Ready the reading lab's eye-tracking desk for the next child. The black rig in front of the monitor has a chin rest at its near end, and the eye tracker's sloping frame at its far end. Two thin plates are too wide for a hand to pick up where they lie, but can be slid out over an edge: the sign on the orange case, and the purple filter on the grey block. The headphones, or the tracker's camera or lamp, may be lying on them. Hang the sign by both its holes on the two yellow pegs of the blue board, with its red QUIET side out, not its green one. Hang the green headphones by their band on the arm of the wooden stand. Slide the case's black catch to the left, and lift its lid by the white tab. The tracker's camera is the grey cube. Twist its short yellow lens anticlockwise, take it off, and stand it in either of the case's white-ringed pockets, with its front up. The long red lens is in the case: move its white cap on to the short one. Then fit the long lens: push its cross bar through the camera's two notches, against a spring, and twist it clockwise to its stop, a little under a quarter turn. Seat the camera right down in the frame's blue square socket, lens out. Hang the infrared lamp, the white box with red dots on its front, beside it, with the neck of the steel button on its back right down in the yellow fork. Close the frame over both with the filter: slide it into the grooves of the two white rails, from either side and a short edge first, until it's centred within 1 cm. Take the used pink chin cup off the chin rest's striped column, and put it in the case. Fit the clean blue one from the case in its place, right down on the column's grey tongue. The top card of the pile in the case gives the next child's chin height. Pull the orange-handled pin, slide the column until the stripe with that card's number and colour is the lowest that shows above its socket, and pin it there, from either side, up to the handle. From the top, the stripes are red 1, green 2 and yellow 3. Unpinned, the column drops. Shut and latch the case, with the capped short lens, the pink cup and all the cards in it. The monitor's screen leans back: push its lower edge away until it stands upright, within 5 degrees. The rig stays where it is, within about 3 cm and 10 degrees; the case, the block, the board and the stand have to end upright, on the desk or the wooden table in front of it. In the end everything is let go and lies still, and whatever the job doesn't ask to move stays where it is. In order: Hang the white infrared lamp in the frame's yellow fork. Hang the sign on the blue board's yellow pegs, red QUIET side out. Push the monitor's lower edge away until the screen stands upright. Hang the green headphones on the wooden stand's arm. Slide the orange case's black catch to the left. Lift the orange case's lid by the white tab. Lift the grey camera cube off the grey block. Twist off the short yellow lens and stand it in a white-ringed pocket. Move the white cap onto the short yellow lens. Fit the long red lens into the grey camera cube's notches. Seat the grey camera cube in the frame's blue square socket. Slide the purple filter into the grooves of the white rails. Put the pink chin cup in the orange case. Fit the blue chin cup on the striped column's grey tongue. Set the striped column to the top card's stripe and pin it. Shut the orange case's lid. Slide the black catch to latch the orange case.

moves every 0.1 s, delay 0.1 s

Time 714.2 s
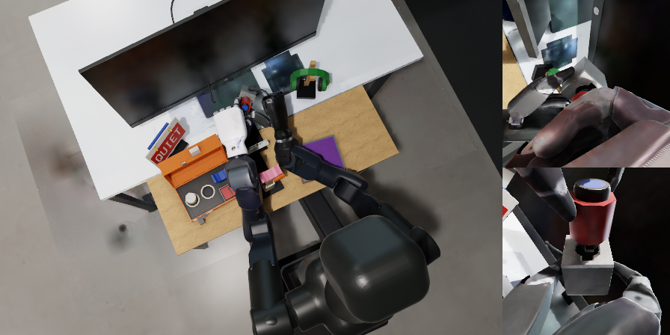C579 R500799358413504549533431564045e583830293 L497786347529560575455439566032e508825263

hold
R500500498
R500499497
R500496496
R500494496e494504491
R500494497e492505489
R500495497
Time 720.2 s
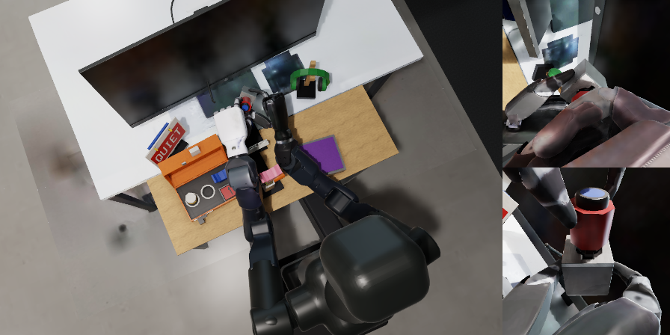C579 R501798357413503549534431564045e576834283 L497787347529560574455440566032e509825263

R499504500
R499503500
R500502500
hold
hold
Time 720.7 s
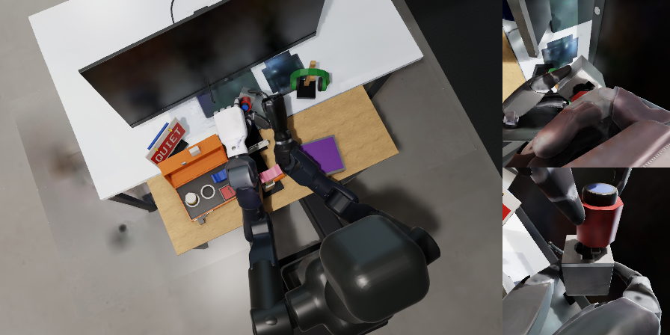C579 R500800356413504549533431564045e576835282 L497787347529560575455440566032e509825263

R503498503
R502498503
R501498502
R502499502
R502500502
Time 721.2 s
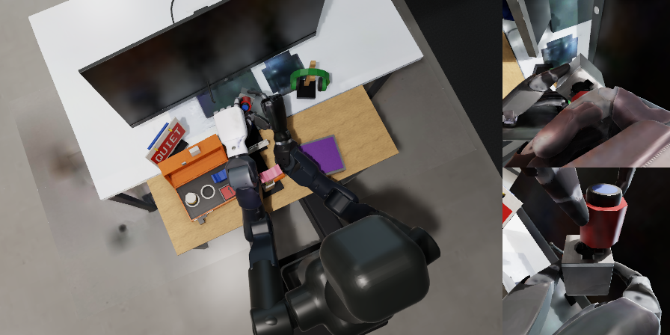C579 R500799356413504549533431564045e576835282 L497786347529560575455439566032e509825263

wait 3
R501497501
R502495501
R502495501
R501497500
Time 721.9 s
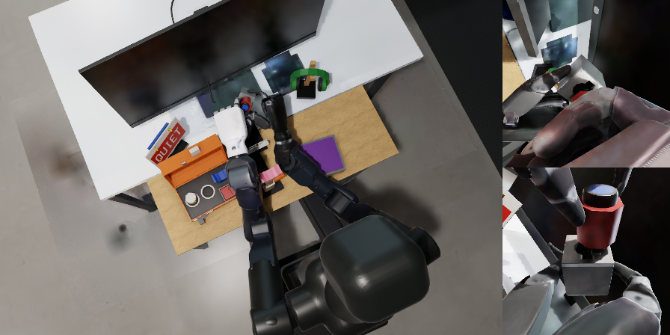C579 R500799356413504549533431565045e576835282 L497786347529559575455439566032e509825263

R501497500
R501497500
hold
hold
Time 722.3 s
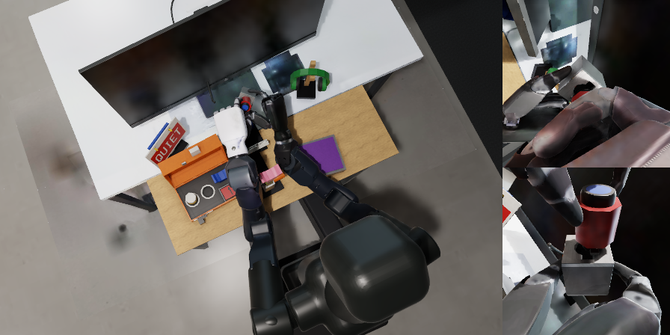C579 R500798356413504549533431565045e576835283 L497786347529559575455439566032e509825263

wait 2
R501498500
R503497501
R502496500
R501496498
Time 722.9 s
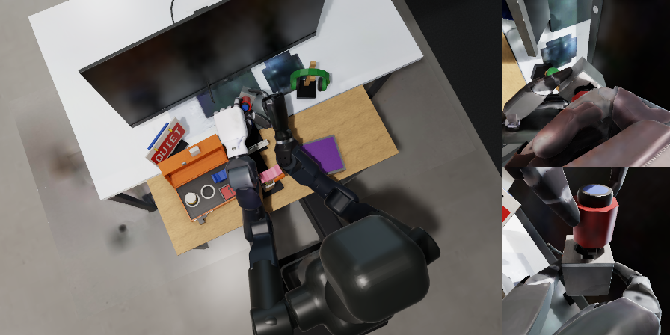C579 R501797356413504549533431565045e576835283 L497786347529559575455439565032e509825263

R500496497
R499496496
R499494494
R498493493
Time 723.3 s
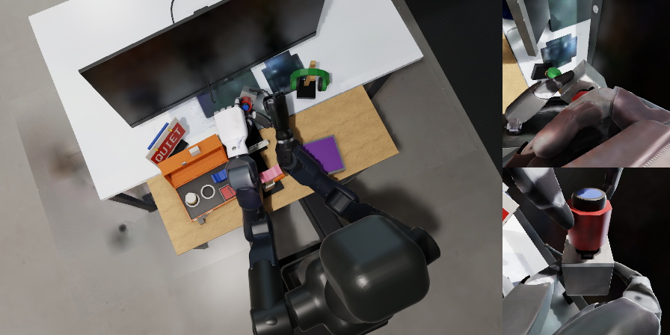C579 R501797357413505549533432565045e576835283 L497786347529559575456439566033e509825263

R498494494e494501492
R498495495e494501493
R497496494
R498499496
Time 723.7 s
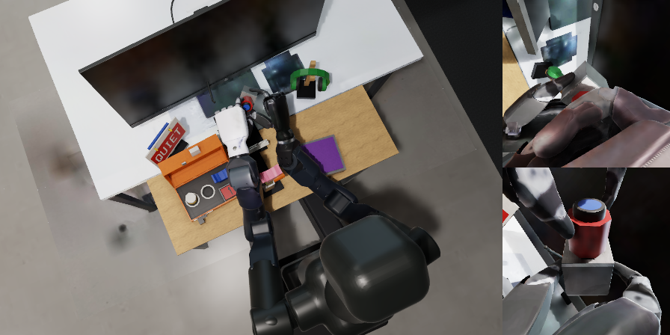C579 R501795356413505549533431564045e575835282 L498786347530559575456439566033e509825263

R498500497
R498500497
R498499498
hold
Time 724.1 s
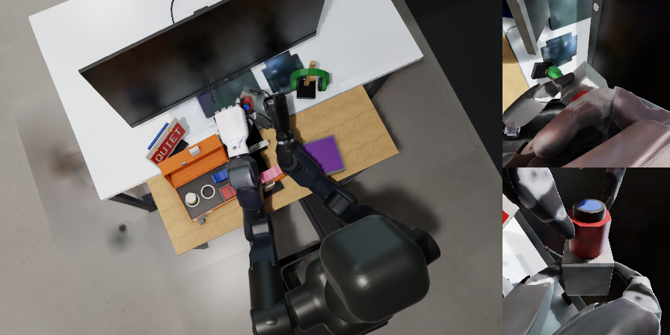C579 R501795355413505550533431565045e575835281 L498786347530559575456439566033e509825264

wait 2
L500502502499501499490
L500504504497502499490
L499504504497502499490
R500498499 L500505506496502499490
R499498498 L500505507496502499490
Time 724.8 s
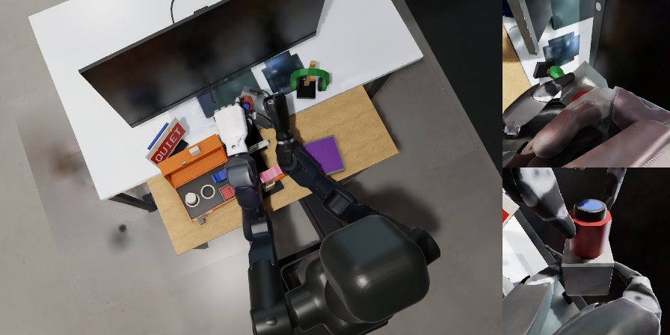C579 R501796356413505550533432565045e575835281 L498786348532560573456441568033e508824264

R499497497 L500505506496502499490
R498496496 L499504504
R497495495 L499503502
R497495495 L499503502
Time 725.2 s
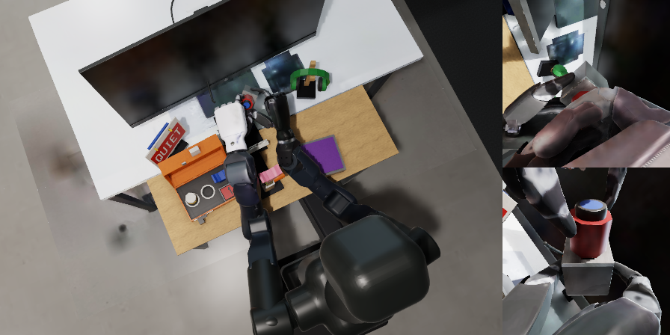C579 R502797357414506551534432565045e575835281 L498787349534562571457443570033e507823265

R497495494 L499503502
R497495494 L499503502
R497495495 L499503502
R497494495 L499503502
R497495494 L499503502
R497495494 L499503502
R496494494 L499503502
R497494494 L499503501
R497494495 L499503501
R496494495 L498503502
R497494494501495498490 L498502502500503503490
R497494495501491495490 L498503502500506505490
R498494495501489493490 L497503503500507506490
R498494495501490492490 L497503503500507507490
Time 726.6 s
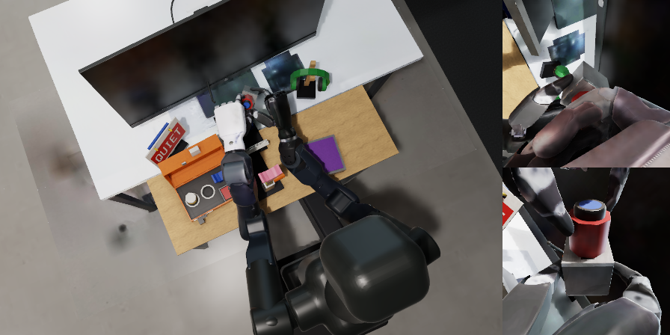C579 R502797357412510545527432568045e577835283 L498787349536563569463441572033e505823265

R499493495502494495490e505499506 L497503503500503505490
R498492495503496499490e499500500 L497503502
R497493494502497501490 L497502502
R496495493 L497503502
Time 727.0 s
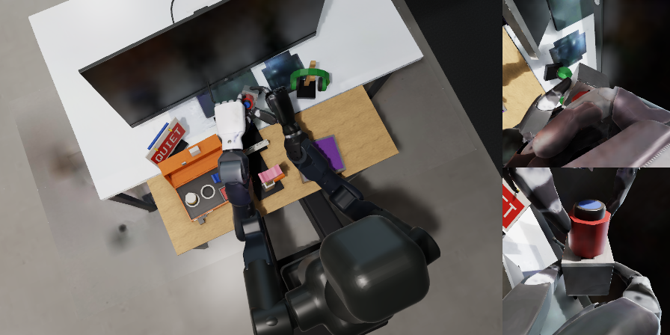C579 R503797357410516540519431570045e580835285 L498787349536564568470439573033e502823264

R496495493 L497503502
R496495494 L497503502
R496495493 L497503502
R496495493 L497503502
R496495493 L497503502
R496495493 L497503502
R496495494 L497503502
R495495493 L497503502
R496495493 L497503502
R496495494501493497490 L497502502499502503490
R496495494500488493490 L497502502500505505490
R498492494501485490490 L496501502500506506490
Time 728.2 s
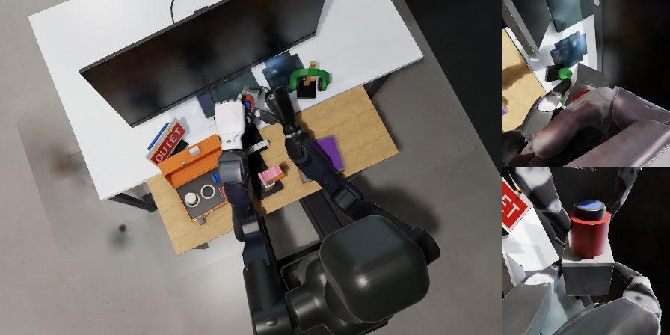C579 R502797357409519536514431571045e581834287 L498788349536565567473439574033e500823264

R499491495501485490490 L497500502501506506490
R500491496501485490490e510489520 L497499502501506506490
R499492496502485490490e507488519 L496500502500506506490
R499491496501486491490 L496499503500506507490
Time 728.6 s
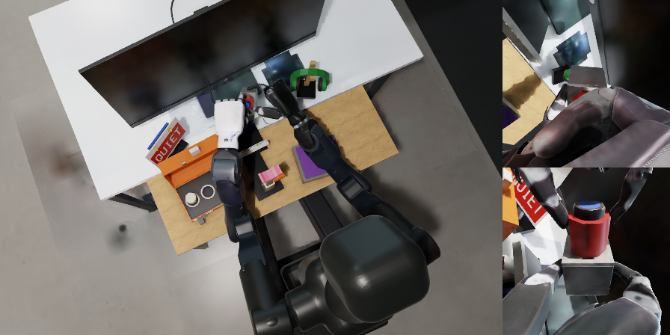C579 R503797357408533519491433574045e586831294 L498787349538567564485436575033e495822264

R499492496500486490490 L495499503500505507490
R499492496501485490490 L495499502501505506490e475492496
R499492496501485490490 L495499502501505506490e472491495
R499494496501490493490 L494500502500507509490
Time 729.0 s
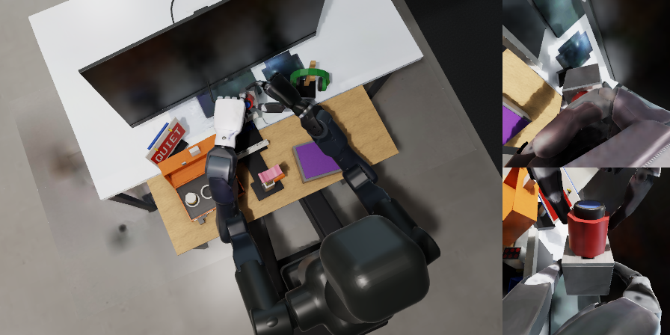C579 R503796357411545502470437572045e590825302 L498786350538569562498434575033e488819263

R499494497501495498490 L495499503501510511490
R499495495500497500490 L494499503501511511490
R499497495 L494499503500510511490e463476495
R499498495 L495500502500505508490e471482495
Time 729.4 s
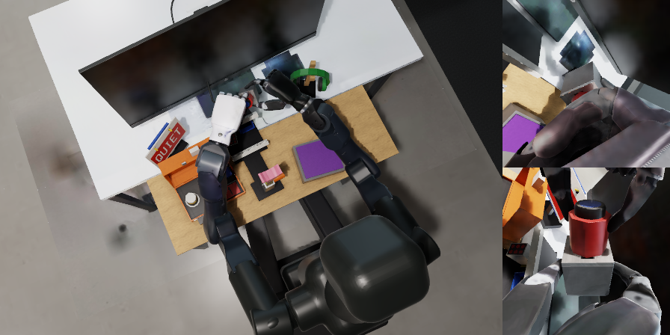C579 R503795357413549499465438570045e591822306 L498785350539571558516432572033e479814262

R498499494500497500490 L494502501499501506490
R499501495 L496503501499500503490
R499501494 L496504501
R499501495 L496504501
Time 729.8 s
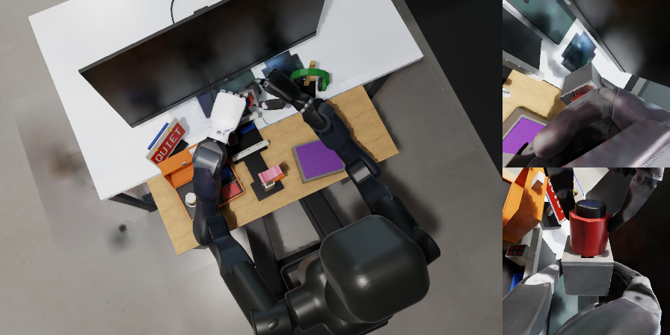C579 R503794357412548499465438570045e591821306 L498784350538572557522433570033e473811261

R499501495 L497504501
R499501495 L497504501
R499501495 L497504501
R499501495 L497504501
R499501495 L497504501
R499501495 L497504501
R499501495 L497504501
R499501495 L497503501
R499501495 L496501498499498501490
R499501495 L496498496499497500490
R499501496 L497497494499497500490
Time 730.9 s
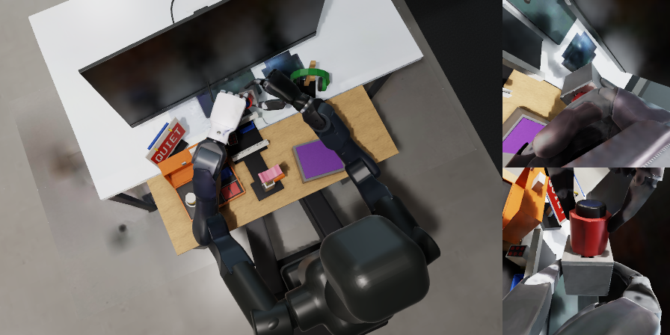C579 R503794357412548498465438570045e591821306 L498784350538573557522433571033e472810261

R500502498 L498498497e484493493
R501502500 L499497497e481491492
L497496496499498500490
R501501502 L498493495
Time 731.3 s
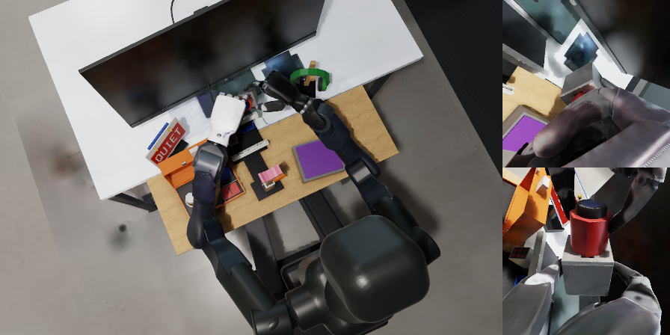C579 R502794355412548496463438569045e591821306 L497784348537573557520434572033e469810259

R501502503 L499494495500499499490
R502502504 L499495497
R502502504 L498496498e494496497
R502502504 L498496499e494496498
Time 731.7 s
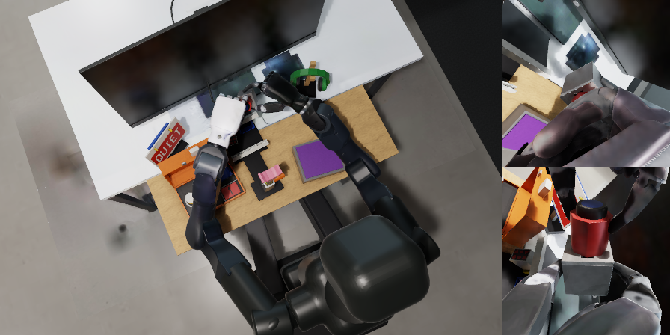C579 R502794354413548495462437568045e591821306 L497784347536574557519434573033e468809259

R502501504 L498496499
R501501503 L499495500
R501501503 L499495500
R501501502 L499496500
L499496500
L499497500
L500498500
hold
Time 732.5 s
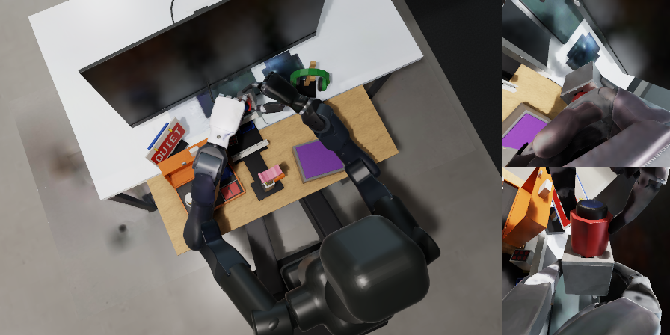C579 R502793354412548495462437568045e591821306 L497783347536574557519435573033e467809258

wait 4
R500500501500500500521
R500500500500500500521
R500500500500500500515
R499498498500499500505
R499498497 L502502500
